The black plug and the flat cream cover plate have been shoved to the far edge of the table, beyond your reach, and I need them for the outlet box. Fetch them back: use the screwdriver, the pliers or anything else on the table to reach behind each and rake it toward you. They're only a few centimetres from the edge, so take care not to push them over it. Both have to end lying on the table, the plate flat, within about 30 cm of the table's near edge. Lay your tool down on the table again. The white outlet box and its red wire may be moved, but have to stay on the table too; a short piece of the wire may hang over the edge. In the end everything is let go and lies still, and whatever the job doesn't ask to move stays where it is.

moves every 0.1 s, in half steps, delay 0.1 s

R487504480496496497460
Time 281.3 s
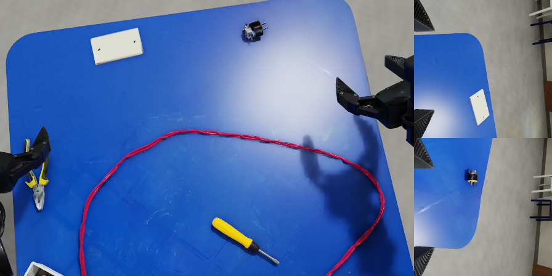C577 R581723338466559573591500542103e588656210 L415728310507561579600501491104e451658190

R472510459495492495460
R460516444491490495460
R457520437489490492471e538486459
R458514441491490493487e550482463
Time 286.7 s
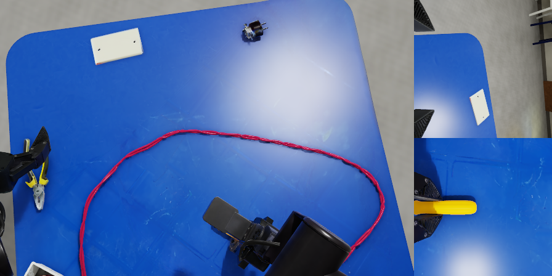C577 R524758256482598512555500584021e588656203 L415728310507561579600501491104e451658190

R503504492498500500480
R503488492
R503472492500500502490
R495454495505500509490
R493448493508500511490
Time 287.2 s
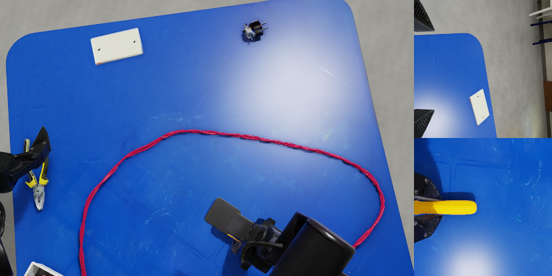C577 R525755255481597512555500584021e590655201 L415728310507561579600501491104e451658190

R497468493505500507490
R497490495
hold
hold
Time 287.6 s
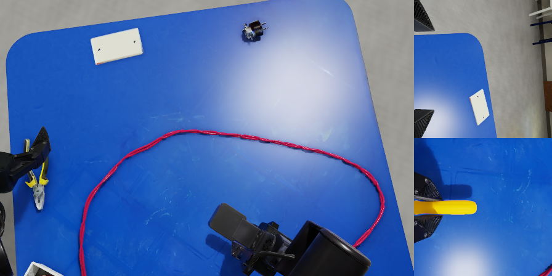C577 R524750254477596515554500584021e594654198 L415728310507561579600501491104e451658190

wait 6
R494480511501492504490 L517492492503508496460
R489460521503484508490 L534482487507516495460
R489444535505480509490 L544478478509522493460e464488458
R487438536506478511490 L552478473507524493468e452484455
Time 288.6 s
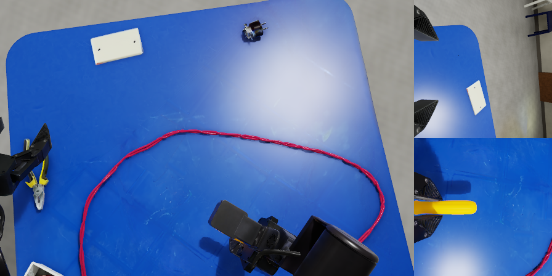C577 R523744256472595514548501588021e597653201 L420724310515557581599498483076e450657187

R487446534507480509490 L539488469505522497484
R489446531505478509490 L546484474507524495493
R485440532505476509490 L548482475507524493500
R488442539507478507490 L546482476507522493500e467486477
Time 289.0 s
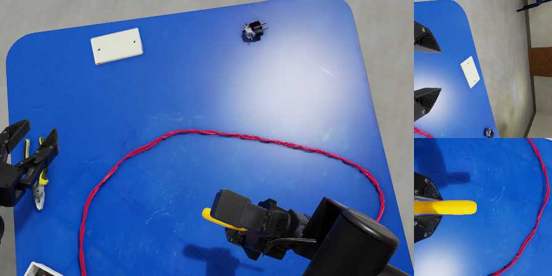C577 R520733262463592511534502594021e605651211 L430720305532551580594495466053e444655181

R484444538505476507490 L546480474507522493500e463484478
R482442540503474505490 L551480469507526495500
R486446542504478503490 L548482475507522493500
R486448542504476503490 L548482477507522493500
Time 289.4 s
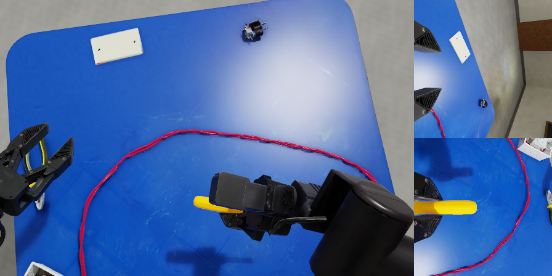C577 R516721268457590506517501598021e609648223 L440714301548544576587493450053e439653177

R486446542502472500490 L552478473507526491500
R485450544502476498490 L544480478507522493500
R485448544502476498490 L544480478507522493500
R485446544502474500490 L554474476509526491500
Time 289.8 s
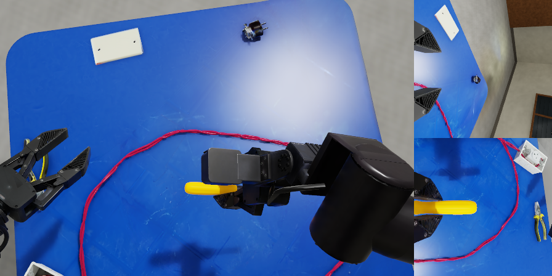C577 R513711275456590498499502600021e610644238 L450709296562536569576491436053e437652177

R487452547504478501490 L545478482509522493500
R490456541504480499490 L545478482509522493500
R489454535502478498490 L554472478509526491500
R491464533502484498490 L545478484507520493500
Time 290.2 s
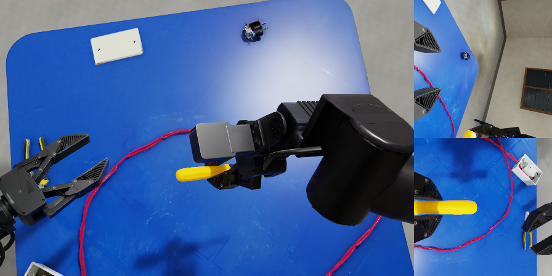C577 R509701281457590491482501598021e609638249 L461704291576527559563492423053e436652179

R499484520502494498490 L545476484509520493500
R499496504 L554470478511526492500
L543478484509522493500
L545476484509522493500
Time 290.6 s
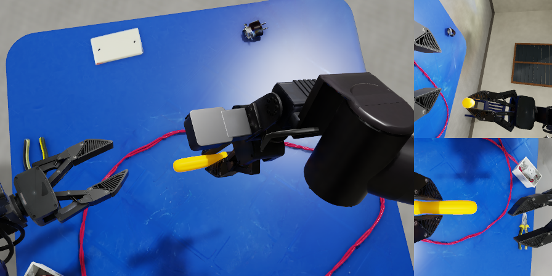C577 R509698285458590491477500597021e608636254 L471699286586519547549494413053e436653181

L554470480509526491500
L545476484507520493500
L548478489509520493500
L559476484509522491500
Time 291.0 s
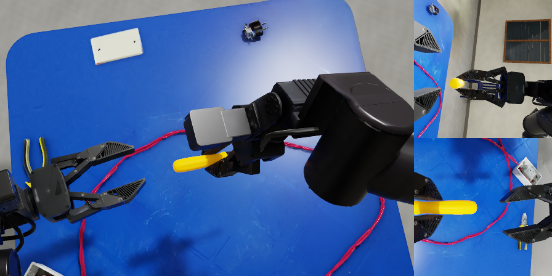C577 R509698285458590490477500597021e608636254 L481694282594512533534497406053e437654185

L544482492507514493500
L538494500505508497500
L542500504502506498500e504502515
L538500504502506498500e500502514
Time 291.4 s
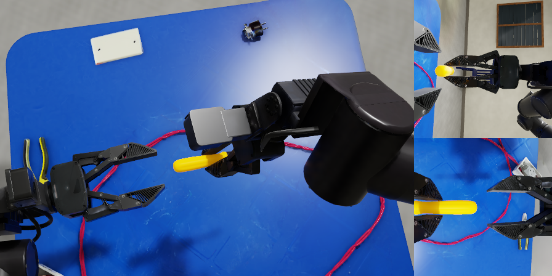C577 R509698285458590490477500597021e608636254 L490692280597508525525500403053e439655188

L528502504
L523504507
L523504505
L519504505
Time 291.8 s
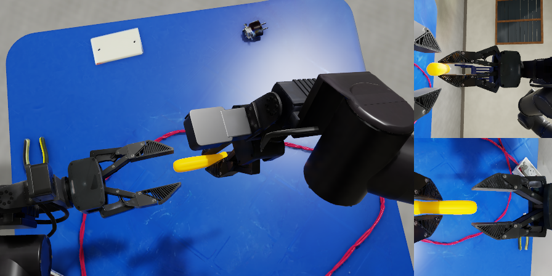C577 R509698285458590490477500597021e608636254 L496693281597507523523501403053e440655190

L515502506
L515502506e493498505
L516502504e491498505
L512504500
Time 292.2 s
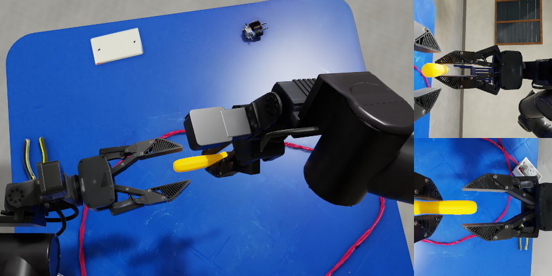C577 R509698285458590490477500597021e608636254 L499693282597507523523501403053e440656191

L510502501
L506502503500500500460
L504500503500500498460
L502498502500500500460
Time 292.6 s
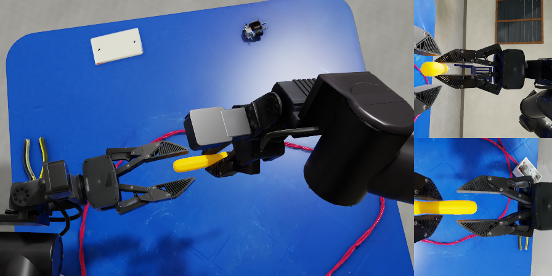C577 R509698285458590490477500597021e608636254 L500694282597507523523500403034e440656192

L502498500500500500475
L502498500500500500478
L502498498500500498478
L502498498500500498478
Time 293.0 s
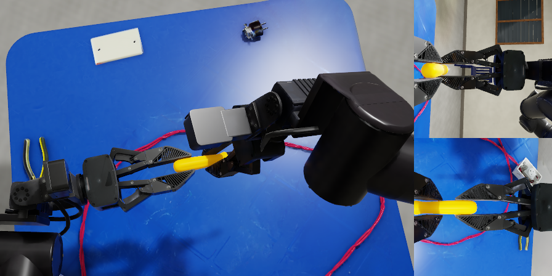C577 R509698285458590490477500597021e608636254 L500694283597507523523500403022e440656192

hold
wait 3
R500500502500500500526
R500500502500500500526
R500500500500500500522
